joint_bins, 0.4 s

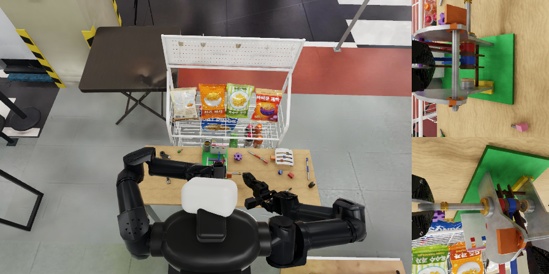R joints 135 -101 -77 -126 10 23 -26, 388 -202 76, 77 46 -43, 50 -3 87, 11. L joints -74 23 -96 -119 -53 7 -92, 397 -44 164, 50 -2 -86, 5 100 1, 4. Camera -112 20 1347, 50 -1 -86, 0 -100 1

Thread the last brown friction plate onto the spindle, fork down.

128 128 128 128 128 128 128 0 127 128 128 128 128 127 129 51
